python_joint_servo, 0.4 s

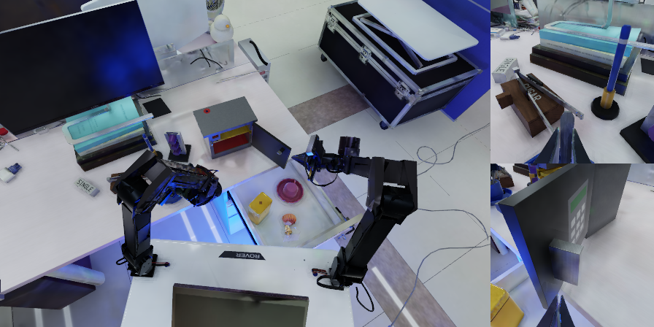R joints -5 110 54 2 -67 -52, 384 -172 85, 28 89 -35, 95 -30 0, 0. L joints -38 112 52 -66 -78 -130, 281 293 87, 48 86 -19, 88 -48 3, 10. Camera -105 -2 873, 50 1 -87, 6 -100 2
right.servo_j([-0.095, 1.915, 0.945, 0.028, -1.171, -0.907])
right.gripper.move(0.000)
left.servo_j([-0.660, 1.960, 0.901, -1.145, -1.355, -2.269])
left.gripper.move(0.010)

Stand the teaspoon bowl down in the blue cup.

right.servo_j([-0.065, 1.903, 0.912, 0.110, -1.150, -0.843])
left.servo_j([-0.660, 1.960, 0.901, -1.145, -1.353, -2.269])
left.gripper.move(0.028)
